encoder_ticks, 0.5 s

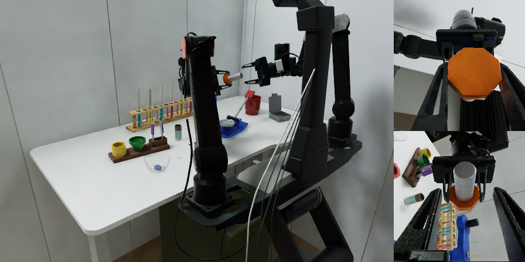R joints 26 98 -20 -76 53 -76, 255 -58 272, 19 98 -3, 36 -4 93, 48. L joints -29 118 -50 -69 -68 -108, 300 -10 252, -12 -99 0, 38 -4 92, 42. Camera -496 756 501, 73 -57 -39, -61 -79 0
2345,3164,1819,1187,2650,1187,48,1721,3395,1475,1264,1274,814,42

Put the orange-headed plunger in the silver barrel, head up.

2320,3143,1832,1199,2670,1184,50,1721,3392,1476,1261,1274,815,30
